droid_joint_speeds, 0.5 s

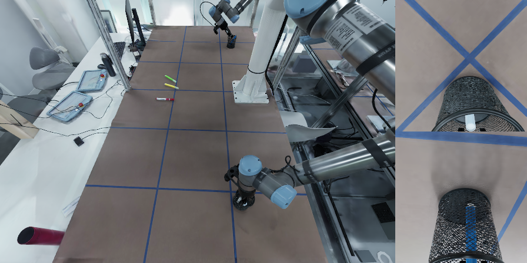R joints 47 -122 111 -95 145 13, 92 -722 104, -69 -5 -72, 7 -100 0, 19. L joints -48 -50 -95 -146 -123 1, 160 853 78, -15 15 -98, -72 -69 0, 19. Camera 380 1054 923, 2 -58 -82, -100 -3 0

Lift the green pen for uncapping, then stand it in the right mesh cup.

[0.26, 0.09, 0.19, -0.60, -0.09, -0.41, 0.77, -0.17, 0.04, -0.21, 0.35, -0.05, 0.23, 0.78]
